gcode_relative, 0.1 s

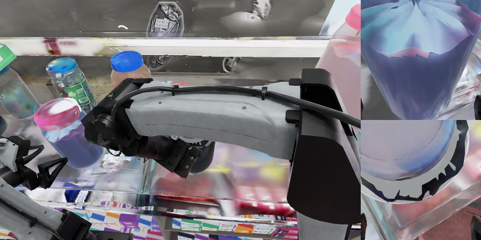R 197 44 166, 49 -28 -83, -54 -84 -3, 97. L 197 406 111, 87 -35 -33, -37 -93 0, 98. Camera -82 -5 568, 68 9 -72, 8 -100 -4

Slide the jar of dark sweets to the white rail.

T1 G91 G1 X0.0 Y0.3 Z-3.2 A-0.1 B0.2 C-0.1 S97.8
